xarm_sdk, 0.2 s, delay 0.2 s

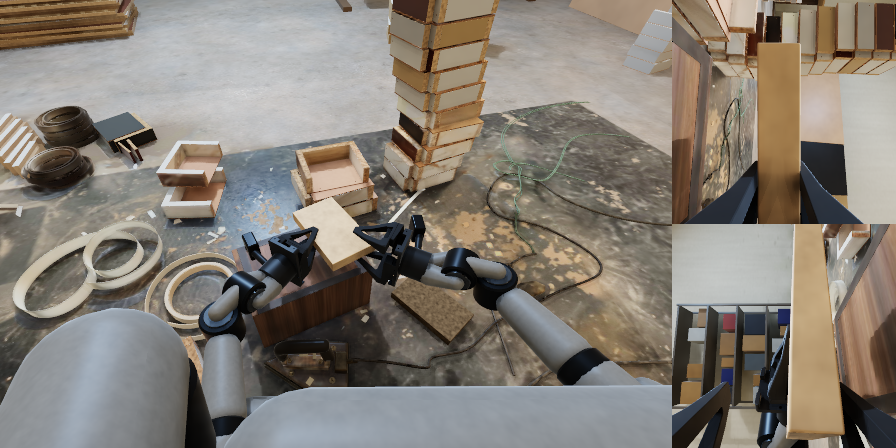R 484 19 250, 44 90 0, 0 0 -100, 65. L 521 110 232, 83 -56 -1, 3 2 100, 22. Base. Camera 65 61 740, 69 0 -72, 0 -100 -1
right.set_servo_cartesian([483.6, 18.6, 249.8, -89.9, 0.3, -26.4])
right.set_gripper_position(614)
left.set_servo_cartesian([520.6, 109.8, 231.6, 90.7, 2.1, 56.0])
left.set_gripper_position(206)
base.move(0.0, 0.0, 0.0)

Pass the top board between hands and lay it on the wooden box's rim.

right.set_servo_cartesian([468.4, -32.5, 252.2, -92.0, -2.5, -27.8])
left.set_servo_cartesian([513.6, 125.8, 237.4, 90.1, 2.2, 56.4])
left.set_gripper_position(0)
